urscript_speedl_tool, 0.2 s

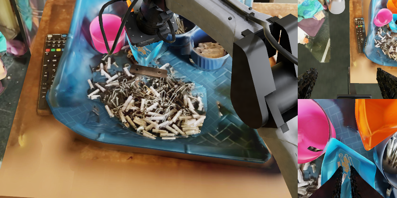R -15 663 587, -19 93 30, 90 4 42, 15. L -301 421 411, 2 90 45, 100 1 -6, 94. Camera 717, 0 84 55, 100 0 0

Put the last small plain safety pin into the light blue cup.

speedl(in_tool([0.022, 0.001, -0.148, 0.00, 0.02, 0.00]), a=5) # right
rq_move(215) # right
speedl(in_tool([0.000, 0.000, 0.000, 0.00, 0.00, 0.00]), a=5) # left
rq_move(0) # left
